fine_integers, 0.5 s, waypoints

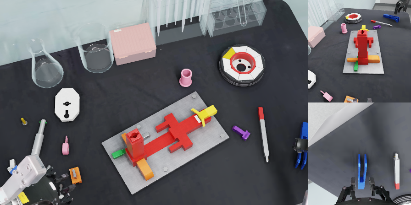R 366 -355 68, 22 -13 -97, 46 89 -1, 29. L 406 217 103, 32 -71 -62, -93 -38 -5, 21. Camera 93 86 1089, 42 -10 -90, -23 -97 0
36622,-35521,6811,6906,28111,-1042,2917,40556,21733,10336,20474,-14112,10235,2139

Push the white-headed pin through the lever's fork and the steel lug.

40276,-37181,5393,7946,31514,486,2910,40543,21719,10333,20474,-14119,10235,2060
